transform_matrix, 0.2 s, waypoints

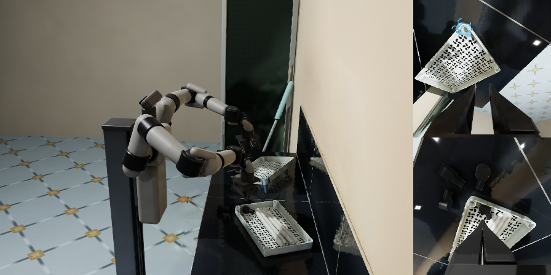R 438 7 80, 0 0 -100, 69 72 0, 0. L 424 295 174, 3 13 -99, -89 -44 -8, 25. Base. Camera 500 -1552 925, -14 93 -34, 99 15 0
right matrix: -0.722 0.691 0.001 0.438 0.691 0.722 -0.003 0.007 -0.003 -0.001 -1.000 0.080; gripper: 0.000
left matrix: 0.451 -0.892 0.027 0.424 -0.886 -0.444 0.134 0.295 -0.107 -0.085 -0.991 0.174; gripper: 0.025
base: 0.000 0.000 0.000

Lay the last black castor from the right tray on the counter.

right matrix: -0.723 0.691 -0.001 0.437 0.691 0.723 -0.004 0.007 -0.001 -0.004 -1.000 0.080
left matrix: 0.452 -0.892 0.026 0.424 -0.886 -0.445 0.134 0.295 -0.108 -0.084 -0.991 0.173
